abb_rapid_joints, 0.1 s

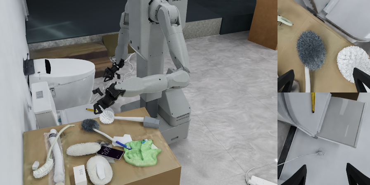R joints 22 -56 46 94 56 -20 -33, 299 -263 586, 87 39 -30, 20 28 94, 59. L joints 4 40 -2 -93 -15 27 71, 572 374 787, 35 -43 -83, -86 -50 -10, 88. Torso joints -362. Base. Head 9 58. Camera 977 1649 1814, -39 -73 -56, -88 47 0
T_ROB_R: MoveAbsJ [21.5,-55.6,46.3,94.1,56.3,-20.0,-32.7], vmax, fine, tool0;
T_ROB_R: g_MoveTo 59.3;
T_ROB_L: MoveAbsJ [4.5,40.5,-1.8,-93.0,-15.1,27.5,70.7], vmax, fine, tool0;
T_ROB_L: g_MoveTo 87.9;
Set_torso [-362.2];
Set_base [0.0,0.0,0.0];
Set_head [8.7,57.7];

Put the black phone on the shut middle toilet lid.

T_ROB_R: g_MoveTo 59.6;
T_ROB_L: MoveAbsJ [4.4,43.0,0.2,-89.0,-14.3,26.2,72.4], vmax, fine, tool0;
T_ROB_L: g_MoveTo 90.0;
Set_base [0.0,0.1,0.0];
